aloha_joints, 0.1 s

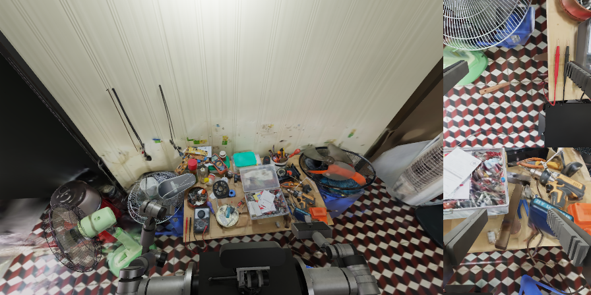R joints 90 -79 -75 -145 18 100 1, 323 -354 217, 72 -1 -70, -1 -100 1, 55. L joints -109 -84 108 -133 -8 134 -22, 392 399 193, 28 1 -96, -1 -100 -2, 92. Camera -68 65 1294, 65 -1 -76, -4 -100 -2
[-1.903, -1.468, 1.880, -2.315, -0.142, 2.333, -0.393, 1.00, 1.564, -1.371, -1.315, -2.538, 0.318, 1.754, 0.020, 0.60]

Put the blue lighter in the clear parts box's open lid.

[-1.896, -1.467, 1.880, -2.322, -0.139, 2.333, -0.393, 1.00, 1.964, -1.535, -1.450, -2.547, 0.087, 2.196, -0.049, 0.42]
